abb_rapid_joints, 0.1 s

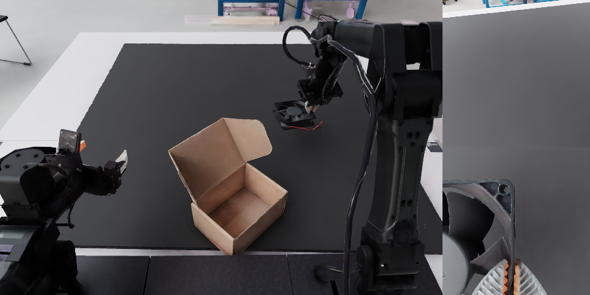R joints 7 122 101 -57 -2 -8, 463 -256 112, 23 4 -97, 18 -98 0, 4. L joints -2 4 4 -8 11 4, 235 237 183, 96 -25 -16, -26 -97 -5, 90. Camera -215 -9 624, 72 0 -69, -1 -100 -1
T_ROB_R: MoveAbsJ [7.2,121.6,101.0,-56.6,-1.6,-8.2], vmax, fine, tool0;
T_ROB_R: g_MoveTo 3.8;
T_ROB_L: MoveAbsJ [-1.6,3.6,3.7,-8.4,11.3,4.2], vmax, fine, tool0;
T_ROB_L: g_MoveTo 90.2;

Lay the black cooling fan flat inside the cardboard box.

T_ROB_R: MoveAbsJ [5.4,113.4,94.3,-55.5,-4.8,-16.9], vmax, fine, tool0;
T_ROB_R: g_MoveTo 0.0;
T_ROB_L: MoveAbsJ [-3.4,5.7,7.0,-14.5,13.7,6.0], vmax, fine, tool0;
